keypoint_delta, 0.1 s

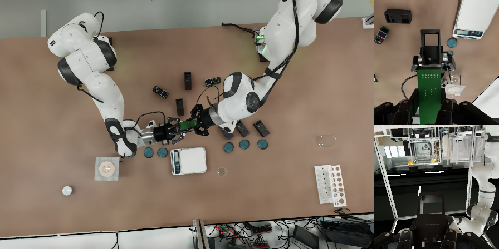R 6 1257 125, 93 -30 20, -21 -1 98, 41. L 18 1142 126, -60 79 -13, 22 0 -98, 35. Camera 1525, 0 99 11, 100 0 0

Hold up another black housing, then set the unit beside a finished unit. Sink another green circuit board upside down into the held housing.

R500501500492500540508501462 L502503501493499532508499465
